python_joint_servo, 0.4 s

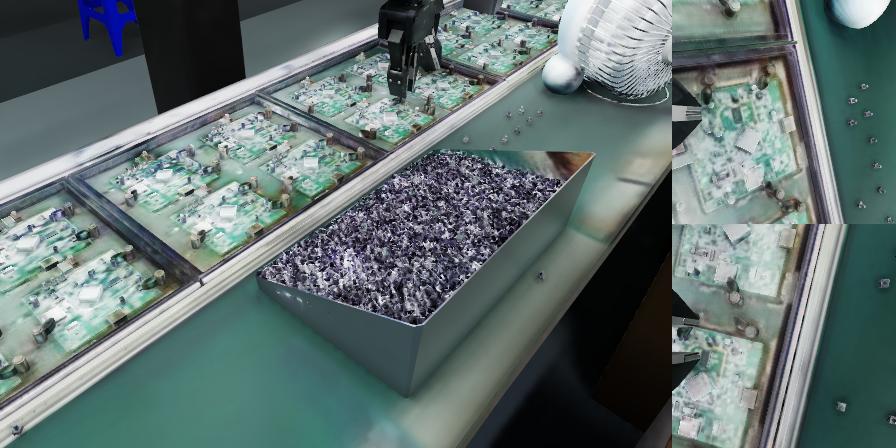R joints -49 -20 87 -81 -128 36 -69, 331 -14 36, 1 0 -100, 22 -97 1, 20. L joints 23 22 -22 -120 28 51 23, 292 126 13, 56 -16 -81, -26 -96 1, 0. Camera 771 -659 404, -51 57 -64, 74 67 1
right.servo_j([-0.856, -0.348, 1.510, -1.409, -2.239, 0.630, -1.211])
right.gripper.move(0.020)
left.servo_j([0.405, 0.386, -0.386, -2.102, 0.488, 0.895, 0.398])
left.gripper.move(0.000)

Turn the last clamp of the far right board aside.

right.servo_j([-0.820, -0.291, 1.499, -1.357, -2.206, 0.630, -1.208])
right.gripper.move(0.021)
left.servo_j([0.405, 0.385, -0.385, -2.096, 0.490, 0.905, 0.400])
